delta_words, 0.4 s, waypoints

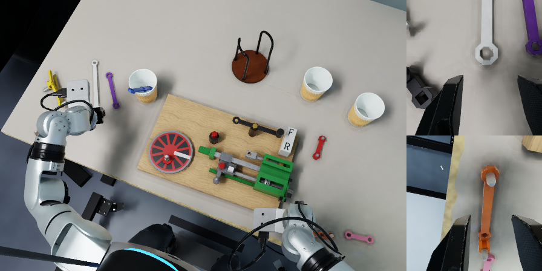R 209 887 83, 17 98 -1, 14 -1 99, 31. L -283 893 371, -7 87 49, 99 0 13, 43. Camera 944, 0 94 33, 100 0 0

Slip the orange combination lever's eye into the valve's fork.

R right 6 down 44 away 1 cw 1 close 8 L right 0 tipaway 0 open 1
